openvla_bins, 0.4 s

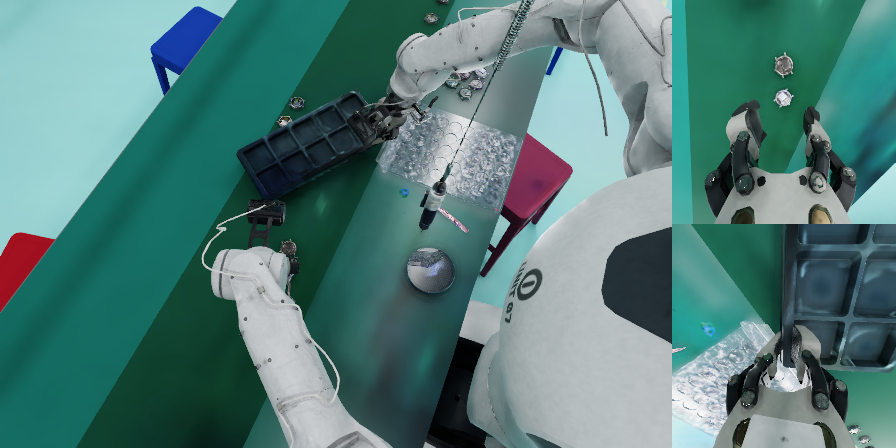R 92 -209 1078, -36 49 79, -55 -80 24, 12. L -120 78 893, 3 -1 100, 100 7 -3, 55. Camera 962, 0 -40 -92

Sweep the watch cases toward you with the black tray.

128 100 140 132 139 159 0 128 128 128 128 128 128 116
